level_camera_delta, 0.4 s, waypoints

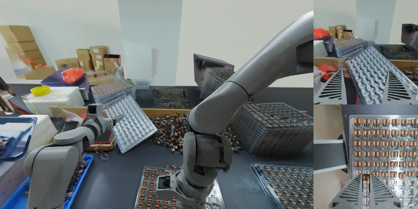R 97 546 177, 0 100 -1, 11 1 99, 19. L -243 397 566, 0 34 94, 100 0 0, 119. Base. Camera 600, 0 50 87, 100 -1 0

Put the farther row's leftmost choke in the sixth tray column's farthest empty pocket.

R498503502500500500495 L500500500500500500500 B500500500
